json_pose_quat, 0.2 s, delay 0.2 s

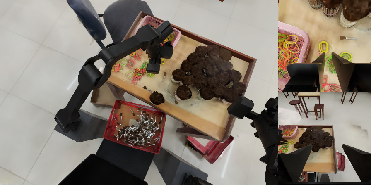R 349 -307 439, 76 -1 -65, 0 -100 1, 86. L 473 68 199, 15 -27 -95, -96 -27 -8, 17. Camera 106 10 921, 22 9 -97, 44 -90 1
{"right": {"position": [0.349, -0.307, 0.439], "rotation": [0.005, 0.908, 0.001, 0.419], "gripper": 0.086}, "left": {"position": [0.473, 0.068, 0.199], "rotation": [0.061, 0.785, -0.600, 0.143], "gripper": 0.017}}

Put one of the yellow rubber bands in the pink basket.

{"left": {"position": [0.474, 0.064, 0.199], "rotation": [0.061, 0.827, -0.539, 0.146], "gripper": 0.018}}
